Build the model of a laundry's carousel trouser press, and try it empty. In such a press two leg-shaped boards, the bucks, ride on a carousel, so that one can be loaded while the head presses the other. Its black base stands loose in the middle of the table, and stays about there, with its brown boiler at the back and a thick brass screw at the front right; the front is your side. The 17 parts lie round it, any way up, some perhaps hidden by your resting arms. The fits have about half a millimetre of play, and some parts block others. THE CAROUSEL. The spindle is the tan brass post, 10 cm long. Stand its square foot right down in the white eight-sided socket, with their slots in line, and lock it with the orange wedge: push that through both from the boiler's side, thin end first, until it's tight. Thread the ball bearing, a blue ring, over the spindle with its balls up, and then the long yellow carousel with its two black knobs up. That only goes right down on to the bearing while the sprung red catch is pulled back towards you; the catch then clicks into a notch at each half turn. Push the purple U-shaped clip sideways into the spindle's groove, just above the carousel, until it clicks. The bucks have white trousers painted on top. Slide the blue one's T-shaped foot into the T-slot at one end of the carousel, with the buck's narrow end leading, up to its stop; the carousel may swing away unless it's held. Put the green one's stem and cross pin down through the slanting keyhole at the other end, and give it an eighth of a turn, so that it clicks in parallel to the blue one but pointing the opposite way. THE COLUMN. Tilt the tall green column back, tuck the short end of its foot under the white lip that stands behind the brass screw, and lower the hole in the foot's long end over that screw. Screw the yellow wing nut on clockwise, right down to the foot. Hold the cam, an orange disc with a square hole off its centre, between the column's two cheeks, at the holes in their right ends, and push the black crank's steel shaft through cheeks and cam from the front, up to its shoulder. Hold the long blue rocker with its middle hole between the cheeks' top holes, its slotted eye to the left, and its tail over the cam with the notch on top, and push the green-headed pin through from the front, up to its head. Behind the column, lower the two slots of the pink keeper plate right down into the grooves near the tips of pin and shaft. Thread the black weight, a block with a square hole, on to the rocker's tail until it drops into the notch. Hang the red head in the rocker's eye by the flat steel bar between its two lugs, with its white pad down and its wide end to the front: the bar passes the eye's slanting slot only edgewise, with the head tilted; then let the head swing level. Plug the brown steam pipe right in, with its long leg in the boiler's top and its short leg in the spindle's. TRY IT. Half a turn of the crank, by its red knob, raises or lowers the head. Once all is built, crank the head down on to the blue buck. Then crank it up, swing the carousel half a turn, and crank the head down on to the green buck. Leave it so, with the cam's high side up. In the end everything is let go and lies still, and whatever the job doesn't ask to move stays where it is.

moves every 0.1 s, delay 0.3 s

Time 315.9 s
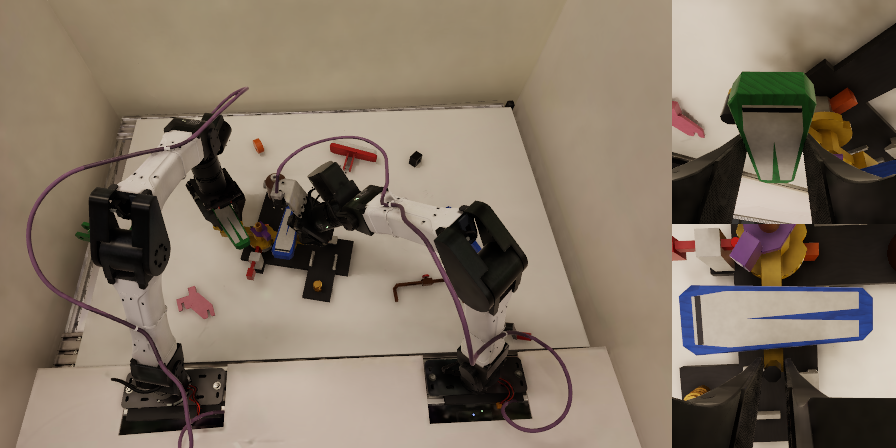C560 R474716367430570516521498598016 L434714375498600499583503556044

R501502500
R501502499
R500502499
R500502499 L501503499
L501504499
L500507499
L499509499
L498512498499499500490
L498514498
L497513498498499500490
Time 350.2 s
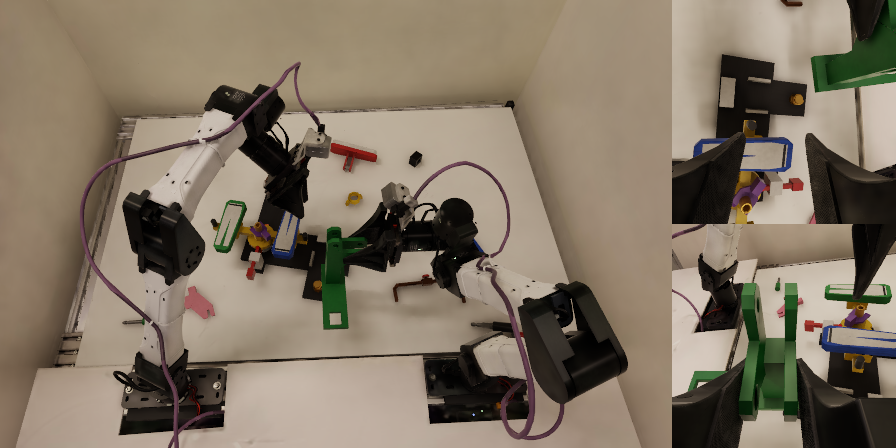C560 R497680342400495498497512599034 L480685365569566469492465407049

R489510547494512501490
R490507541496510501490
R492506533497508501490
R493505527498506501490
R494505522498504501490
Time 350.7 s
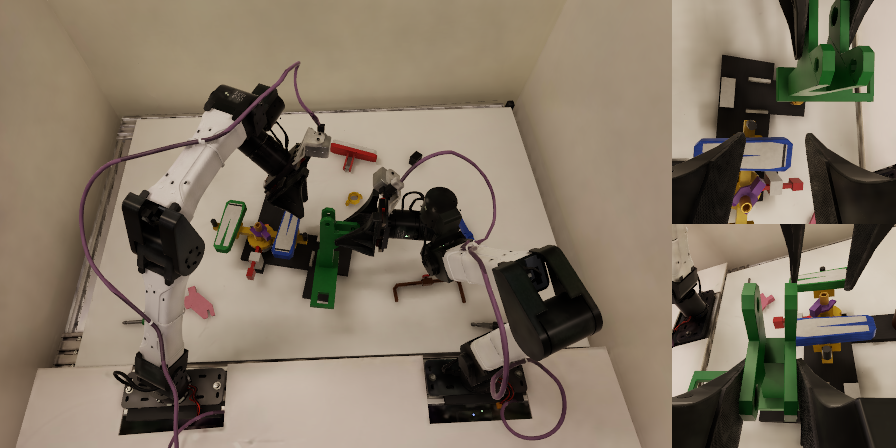C560 R494688356401499511510523597034 L480684365569566470492466406049

R495505520498503501490
R495502517499503501490
R495500515499502501490
R495500513
R496503513498502501490
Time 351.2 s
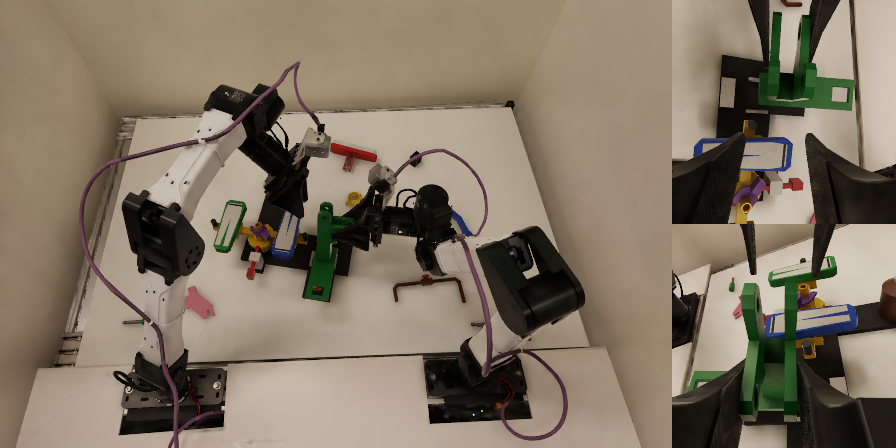C560 R493693360401501515515526595034 L480684365569566470492466406049

R496505512
R496502511
R496500510
R496498509
R497498509
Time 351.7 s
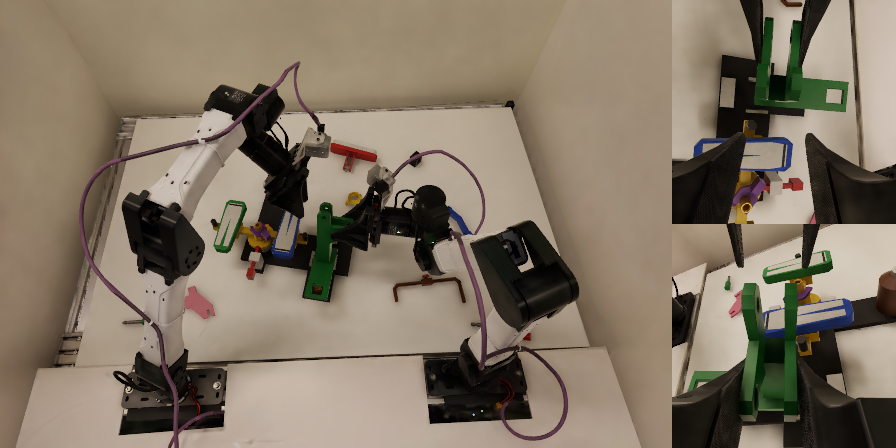C560 R493695362401501517516527595034 L480684365569566470492466406049

R497499509
R497499509
R497498508
R497496506
R499495504
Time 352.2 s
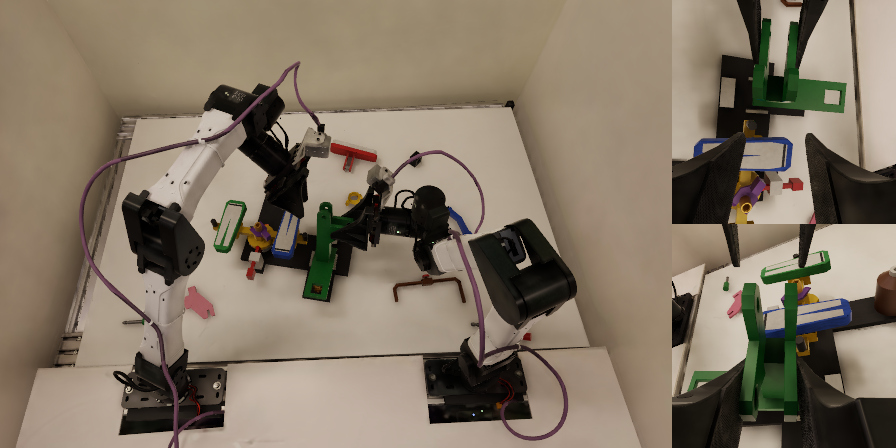C560 R493696362401501517517528595034 L480684365569566470492466406049

R499498501
hold
hold
hold
R500505501
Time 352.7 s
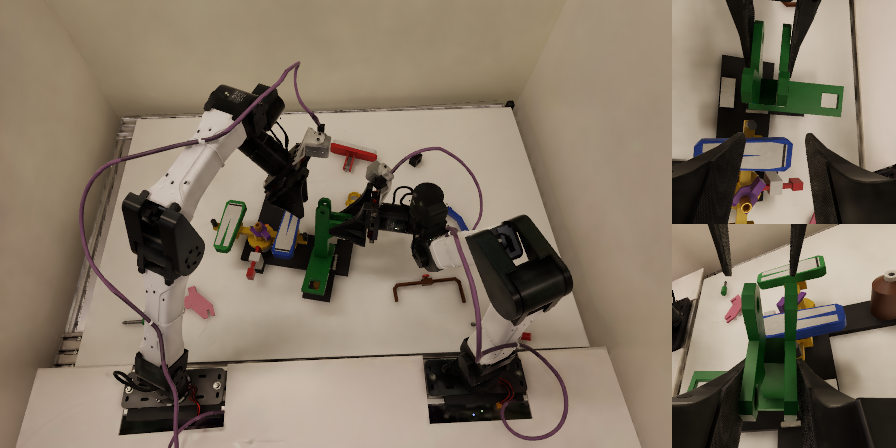C560 R492694364402500518517528595034 L480684365569566470492466406049

R500509501
R500513502
R500513502
R501509501
R501507500
R501506499
R501507499500499500490
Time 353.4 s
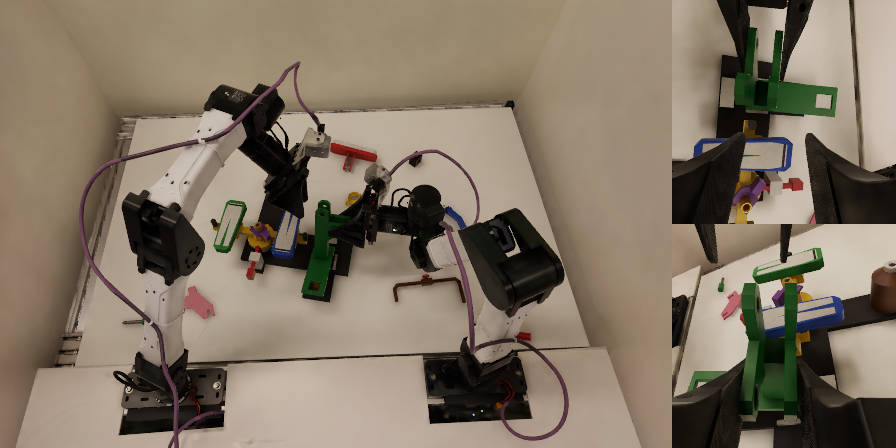C560 R492699365402501518517529594034 L480684365569566470492466406049

R501509499
R501509499
R502506499
R502503498
R502500498
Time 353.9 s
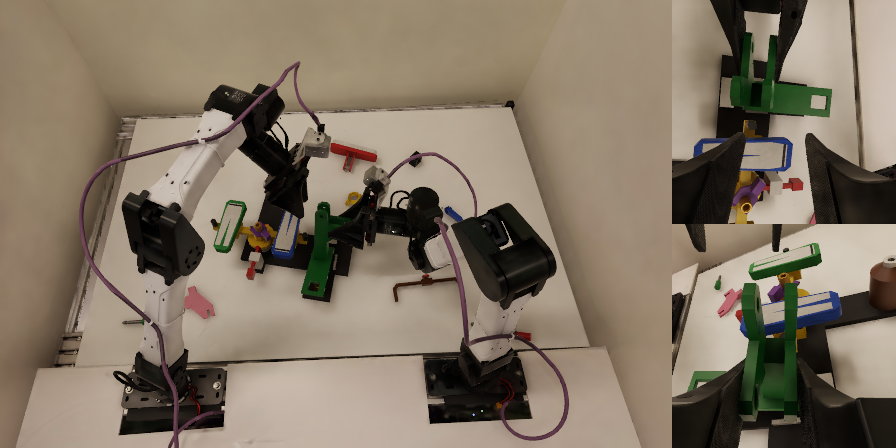C560 R491701366402501518517529594034 L480684365569566470492466406049

R502499498
R502500497
R502500497
R502500498
R502500498
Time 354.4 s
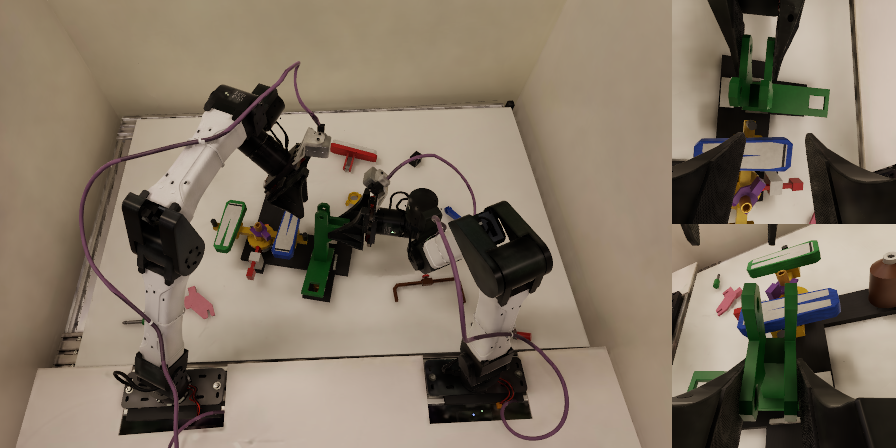C560 R491702366402500518517529594034 L480684365569566470492466406049

R501500498
R501501498
R500500498
R500500498
hold
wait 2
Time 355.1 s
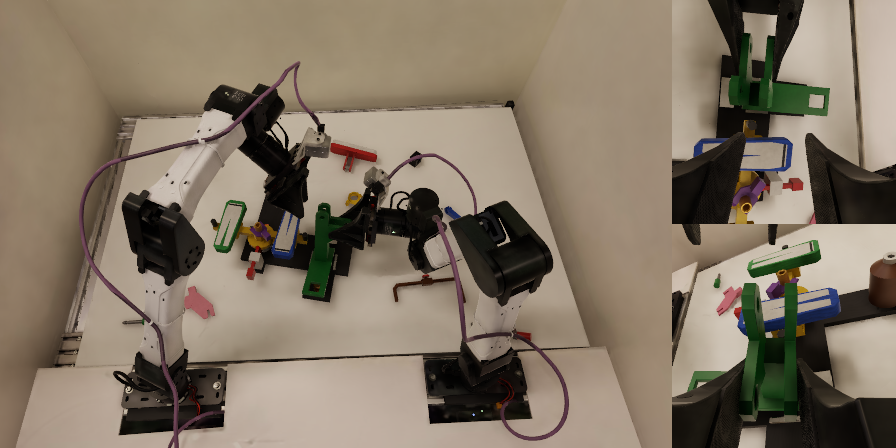C560 R492702366402500517517529594034 L480684365569566470492466406049

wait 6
R501502500
R502503502
R502503504
R502504505
R502505506501500499490
R501506506
R500507507
R500508508502500499490
R500508509
R500507510
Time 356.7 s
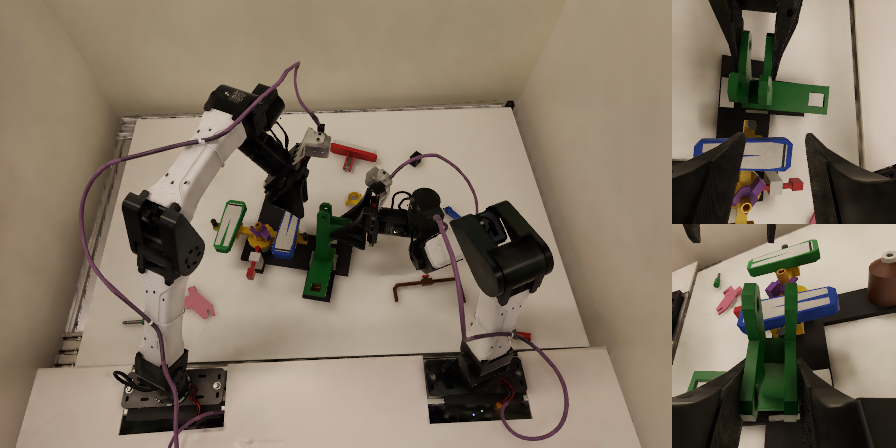C560 R492702366402500517517529594034 L480684365569566470492466406049

R500505511504500499490
R500504511504500500490
R500503512505500500490
R499502513505500500490
R499501513505500500490
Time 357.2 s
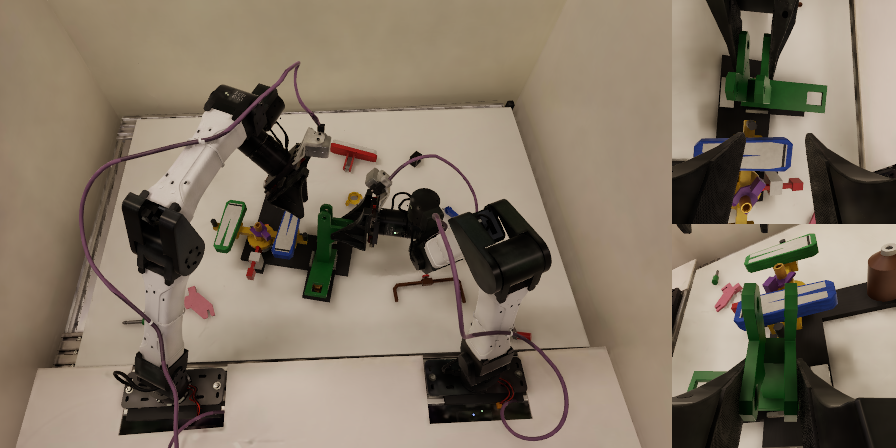C560 R493704366402501518517529594034 L480684365569566470492466406049

R499501513505500500490
R499501514505500500490
R499500514505500500490
R498500513505500500490
R498500511504500500490
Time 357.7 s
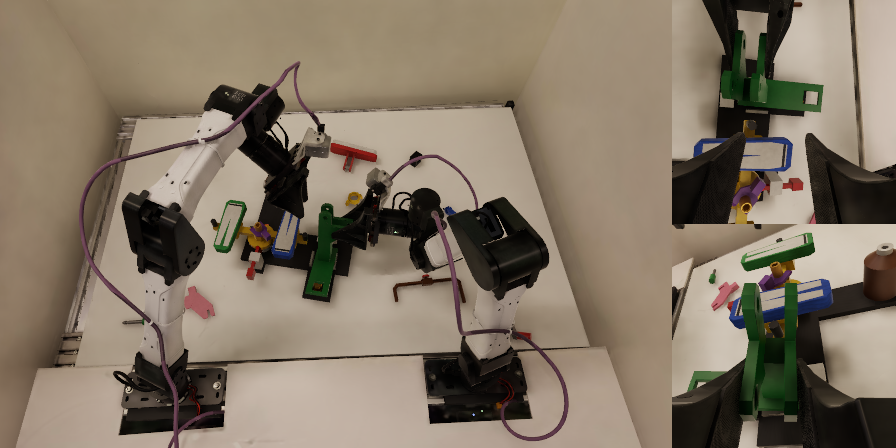C560 R493704367402501518517528594034 L480684365569566470492466406049

R498501510504500500490
R498501510504499500490
R498501510504499500490
R499500509503500500490
R500499505
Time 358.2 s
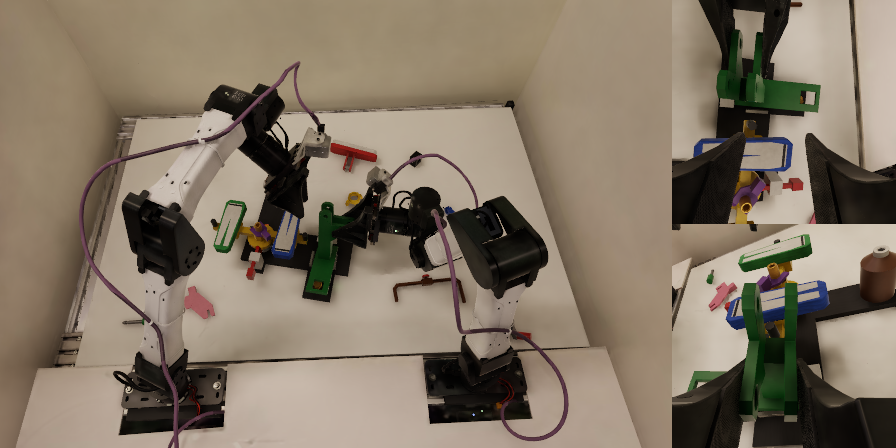C560 R493704368402501518517527595034 L480684365569566470492466406049

hold
hold
hold
hold
hold
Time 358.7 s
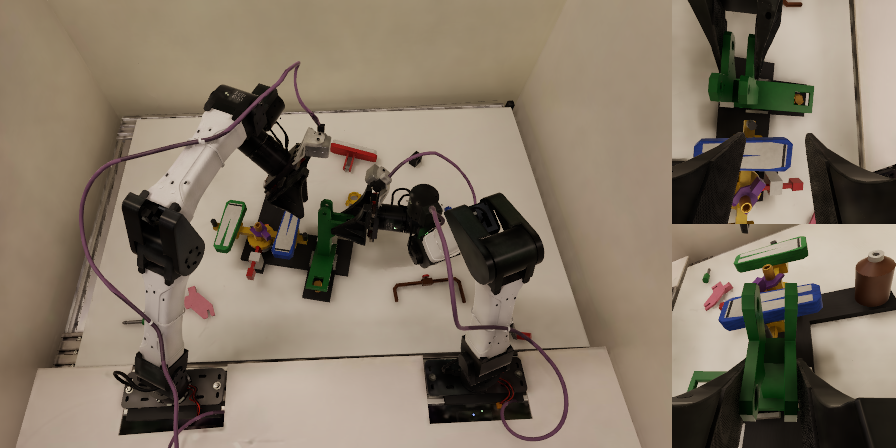C560 R493705370401501517517525595034 L480684365569566470492466406049

R500499502
R500499503
R500499503501500500490
R501499503
R500499501502500500490
R499499500
R499499499503501499490
R499499498503501499490
R499500498504501499490
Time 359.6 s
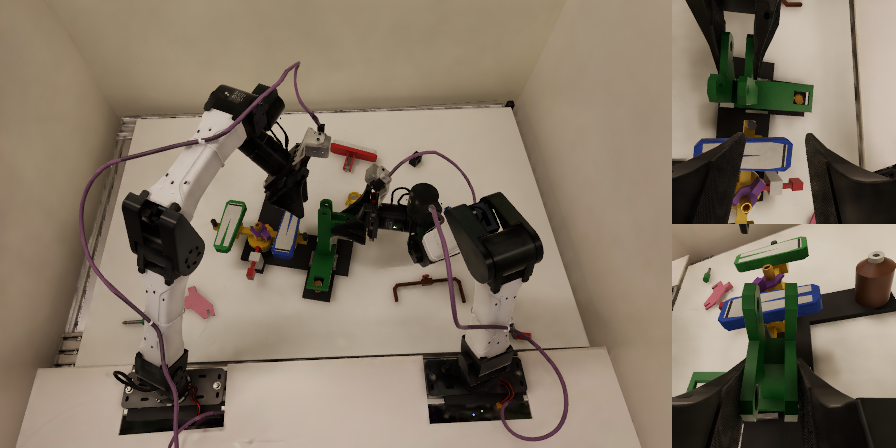C560 R493705370401500516516525596034 L480684365569566470492466406049

R499500497504501499490
R498500496505501499490
R498500495506501499490
R498500494507502499490
R499500494507502499490
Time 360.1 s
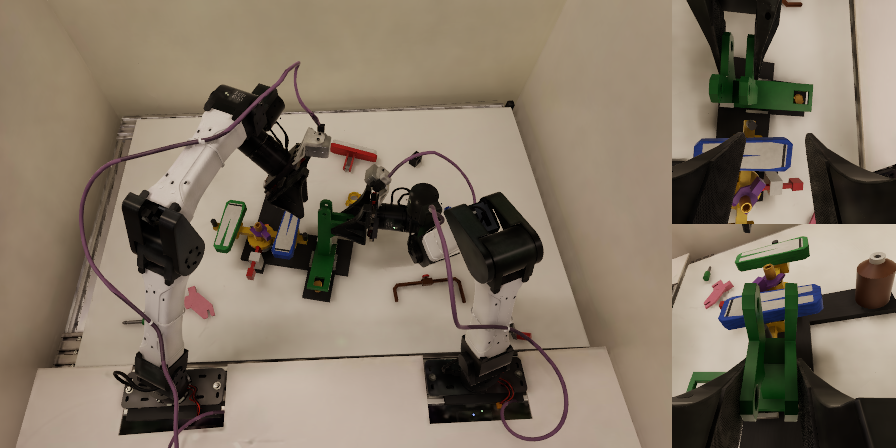C560 R493705370401500516515523596034 L480684365569566470492466406049

R500500493509503498490
R499500492510503498490
R499501490511503498490
R499501489512503498490
R499501488513503498490
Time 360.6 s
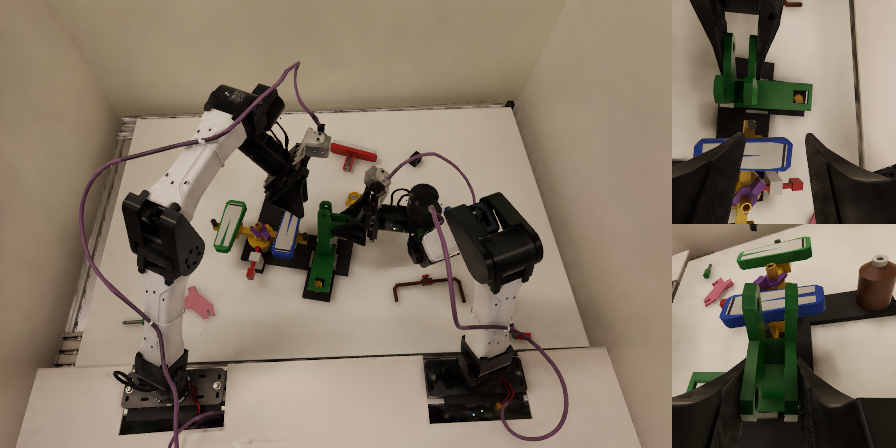C560 R492705369401500515515520597034 L480684365569566470492466406049

R499502487514502497490
R499505485514501497490
R498507483515500496490
R499508484514500496490
R501509487507501496490
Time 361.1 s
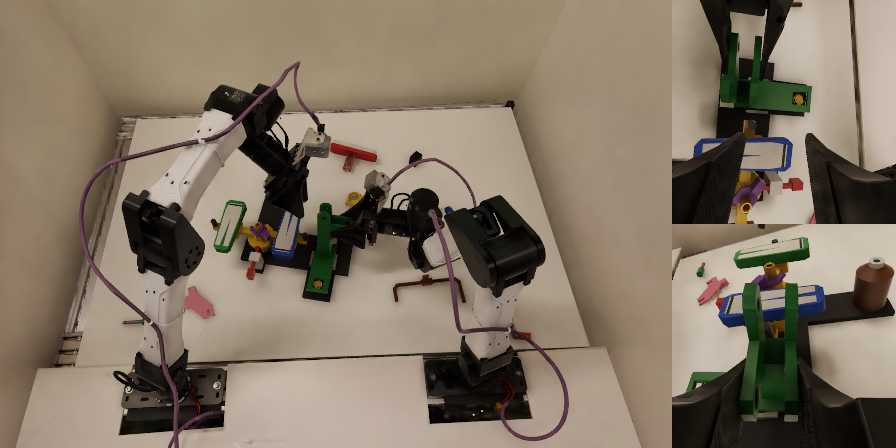C560 R492705368402500518518515597034 L480684365569566470492466406049

R502511489503502496490
R503512490502502496490
R503514489500502496490
R503517489499501495490
R503517489499501495490
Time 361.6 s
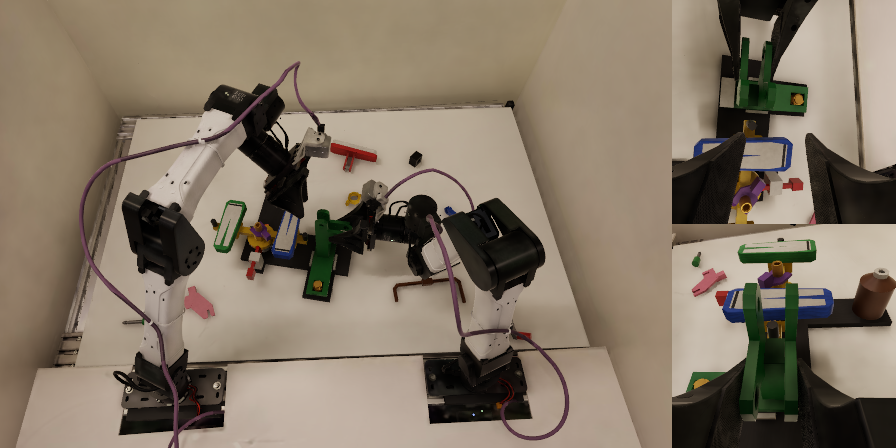C560 R491705366401500516516504599034 L480684365569566470492466406049

R503516490498501495490
R503516490498501495490
R503516490498501495490
R503516490498501495490
R503516490498501495490
R504516491497501496490
R504515493495501497490
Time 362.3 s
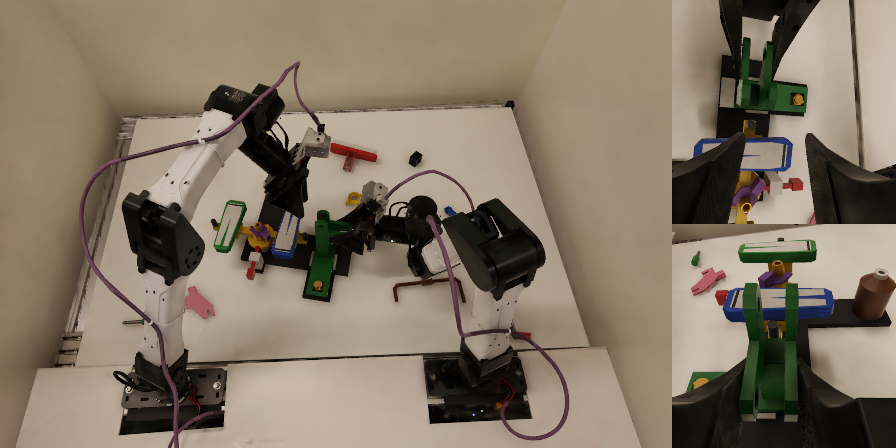C560 R491706365401500517517503599034 L480684365569566470492466406049

R503514494493501497490
R502514494493500497490
R502513494493500497490
R502514494493500498490
R502513494493499498490
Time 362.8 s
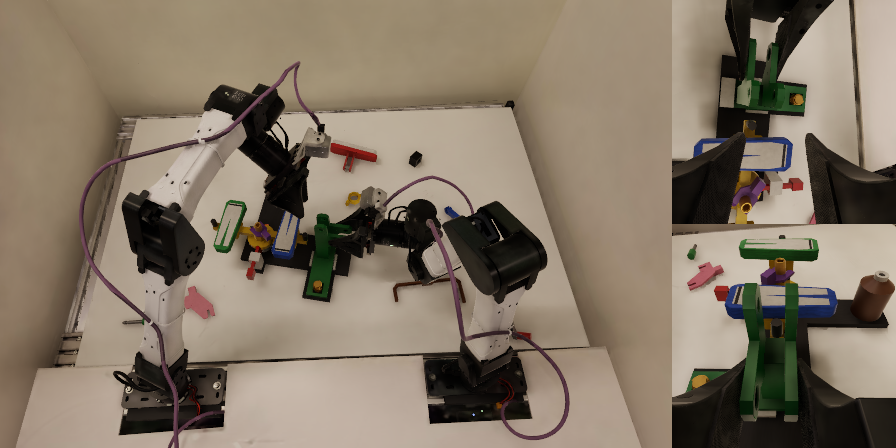C560 R491706364402501518518498598034 L480684365569566470492466406049

R502513494493499498490
R502513494493499498490
R501507496496499499490
R500500499500500500490
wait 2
R500501499500500500514
R500500499500500500512
R500500499499500500510
R498495501
